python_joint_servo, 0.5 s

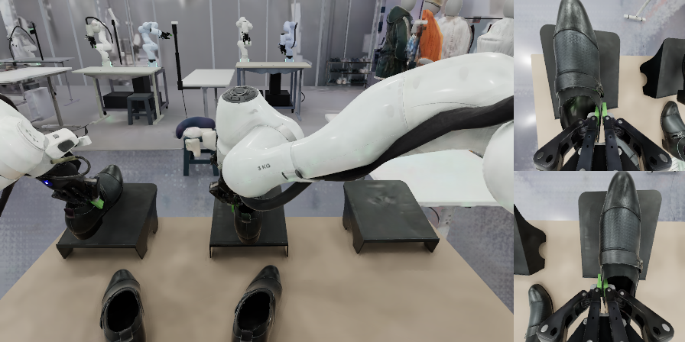R joints 15 29 29 -89 -31 130 55, 608 47 167, 36 6 -93, 6 -100 -4, 5. L joints -7 -1 12 -126 -35 143 33, 616 412 172, 40 -31 -86, -9 -95 30, 8. Camera -93 -1 600, 91 -1 -42, -1 -100 0
right.servo_j([0.269, 0.501, 0.508, -1.556, -0.535, 2.269, 0.959])
right.gripper.move(0.005)
left.servo_j([-0.120, -0.010, 0.212, -2.203, -0.609, 2.503, 0.578])
left.gripper.move(0.008)

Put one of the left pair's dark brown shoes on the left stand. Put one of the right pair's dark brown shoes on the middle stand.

right.servo_j([0.393, 0.702, 0.468, -1.231, -0.575, 2.137, 0.949])
right.gripper.move(0.000)
left.servo_j([-0.088, 0.073, 0.238, -2.119, -0.656, 2.464, 0.659])
left.gripper.move(0.000)
